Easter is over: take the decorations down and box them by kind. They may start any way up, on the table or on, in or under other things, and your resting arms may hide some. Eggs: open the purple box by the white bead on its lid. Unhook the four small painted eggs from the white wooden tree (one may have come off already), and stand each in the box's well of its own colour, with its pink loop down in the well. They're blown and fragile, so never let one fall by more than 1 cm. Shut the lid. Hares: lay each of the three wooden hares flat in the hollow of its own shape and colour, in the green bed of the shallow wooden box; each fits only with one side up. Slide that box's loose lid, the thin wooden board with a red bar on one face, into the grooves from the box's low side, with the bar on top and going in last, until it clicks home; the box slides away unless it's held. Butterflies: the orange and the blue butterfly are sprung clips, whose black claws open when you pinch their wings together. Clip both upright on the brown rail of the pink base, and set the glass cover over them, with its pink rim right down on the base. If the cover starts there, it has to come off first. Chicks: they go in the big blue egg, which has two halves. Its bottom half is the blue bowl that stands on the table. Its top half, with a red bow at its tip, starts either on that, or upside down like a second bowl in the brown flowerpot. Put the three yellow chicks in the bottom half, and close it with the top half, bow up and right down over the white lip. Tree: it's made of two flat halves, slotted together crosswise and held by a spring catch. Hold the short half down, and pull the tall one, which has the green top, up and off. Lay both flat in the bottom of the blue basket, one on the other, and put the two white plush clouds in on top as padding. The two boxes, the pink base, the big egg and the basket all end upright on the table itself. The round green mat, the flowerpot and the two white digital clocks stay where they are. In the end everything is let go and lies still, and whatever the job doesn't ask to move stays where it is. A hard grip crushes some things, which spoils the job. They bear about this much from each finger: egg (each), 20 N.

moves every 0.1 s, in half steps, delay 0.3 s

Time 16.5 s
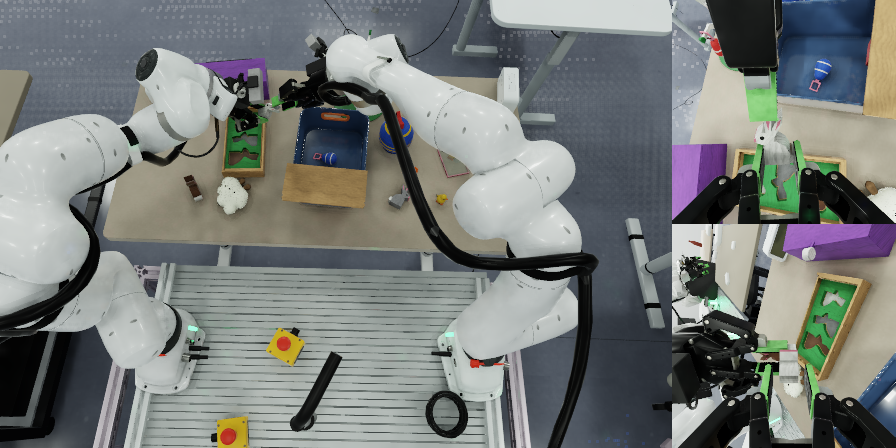C567 R463734436417556504555579527038e572663338 L451742435552581528510526404033e381649315

R505496497 L450566550480502538490
R498502497 L450564550480500538490
L451566549480500538490
L457566543481502533490
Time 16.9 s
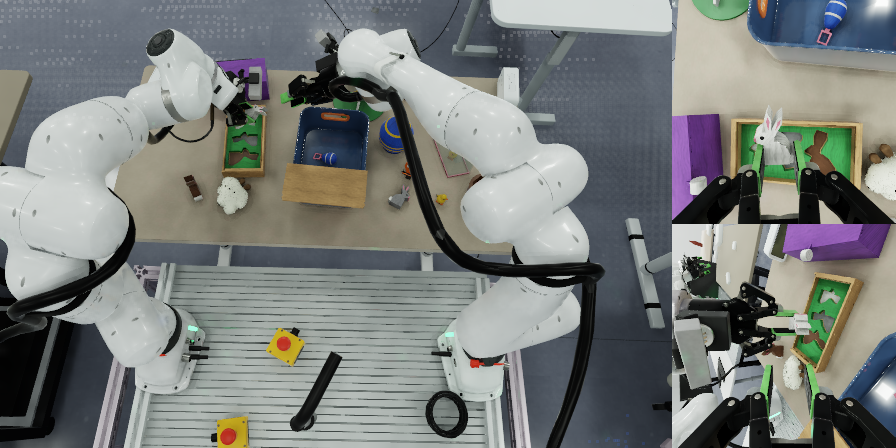C567 R468731436417556504555579527038e574660335 L440754443533593518505517402033e393651325

L461560542484502529490
L474548528489500520490
L483542517493500515490
L495518506497500507490
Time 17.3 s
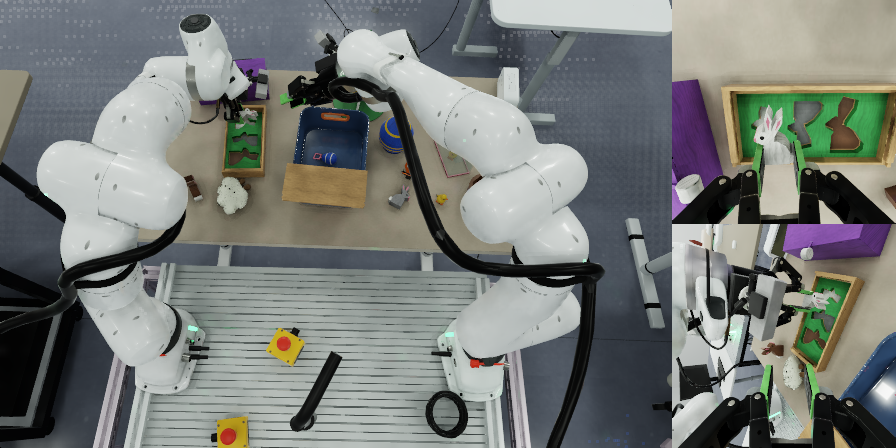C567 R468731436417556504555579527038e574661335 L430769452508600504501504400033e410660339

L497502502
L500494500
hold
hold
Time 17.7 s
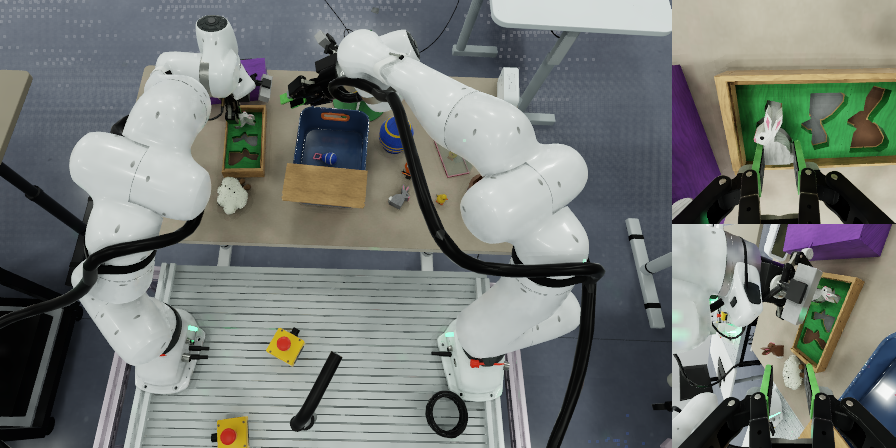C567 R468731436417556504555579527038e574660335 L427776456499600500501500400033e416666346

hold
L498504501502500499490
L500506503504502499490
L500510503
L501510502
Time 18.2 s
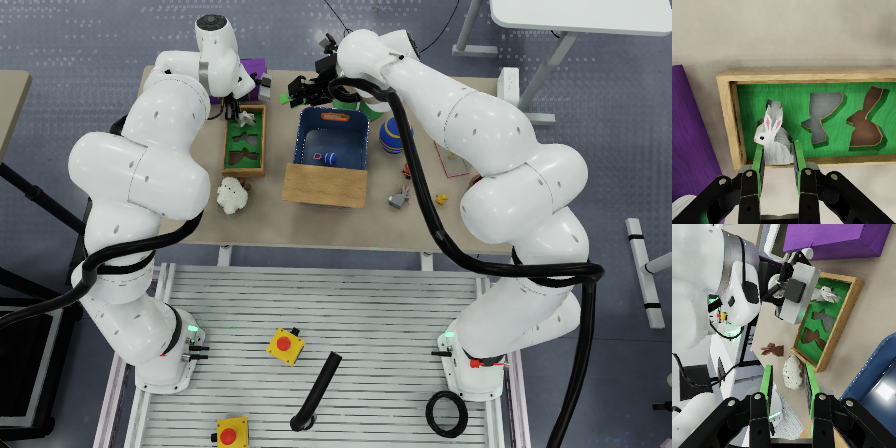C567 R468731436417556504555579527038e574660335 L427776456499600500501500400033e416666346

L501508502
L500510503
L501510502
L501510502
